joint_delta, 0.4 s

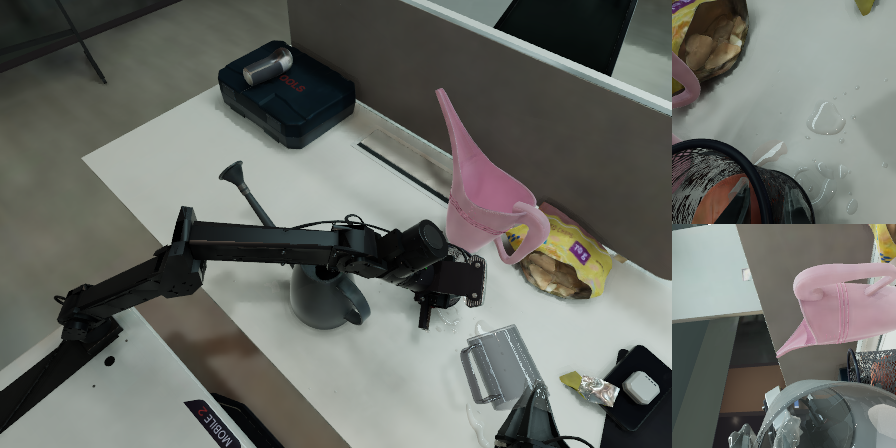R joints -26 83 26 68 -49 106, 379 -340 216, 92 39 8, 2 16 -99, 11. L joints -46 145 140 -30 -2 27, 486 -185 129, 56 -56 -62, -82 -45 -34, 15. Camera 134 -194 732, 43 36 -83, 66 -75 1

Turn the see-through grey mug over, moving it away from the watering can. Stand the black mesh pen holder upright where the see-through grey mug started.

R502513466579556593489 L501534514532510506485
